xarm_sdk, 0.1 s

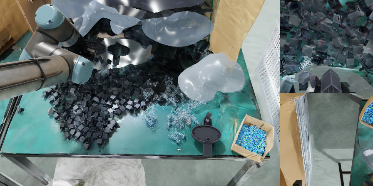R 372 -542 411, 47 -1 -88, 2 100 0, 88. L 694 277 92, 35 -11 -93, 31 95 0, 32. Camera -1 -4 842, 56 7 -82, 4 -100 -5
right.set_servo_cartesian([371.9, -542.1, 411.4, -179.8, 28.1, 179.0])
right.set_gripper_position(850)
left.set_servo_cartesian([693.6, 276.7, 92.3, 179.9, 21.5, 162.1])
left.set_gripper_position(306)

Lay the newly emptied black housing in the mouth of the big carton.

left.set_servo_cartesian([693.2, 276.5, 69.7, 179.9, 16.4, 162.1])
left.set_gripper_position(0)
